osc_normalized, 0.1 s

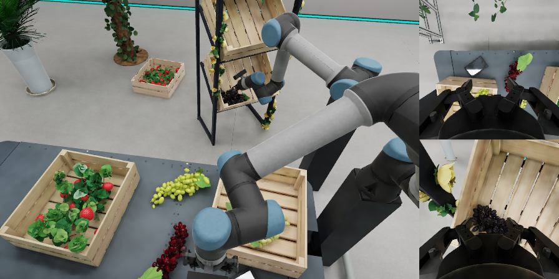R 603 -555 68, 52 -50 -69, -62 -78 10, 85. L 577 652 343, 0 0 -100, 100 2 0, 85. Camera 549 861 1123, 10 -66 -74, -99 -15 0

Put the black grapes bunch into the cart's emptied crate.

[-0.003, -0.018, -0.065, -0.040, -0.038, 0.047, -0.99, 0.000, 0.000, 0.000, 0.000, 0.000, 0.000, -0.99]
